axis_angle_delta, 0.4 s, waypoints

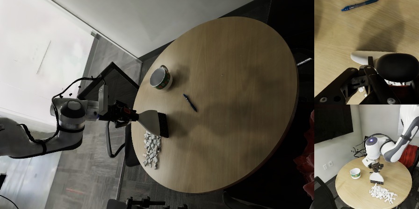R 579 89 207, 15 -35 -92, -94 -33 -3, 39. Camera 282 -629 757, 38 67 -64, 12 -72 -68

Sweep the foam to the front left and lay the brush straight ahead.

position: -0.5 0.2 4.4; rotation: -0.56 0.05 -0.82 1.3; gripper: 0.0
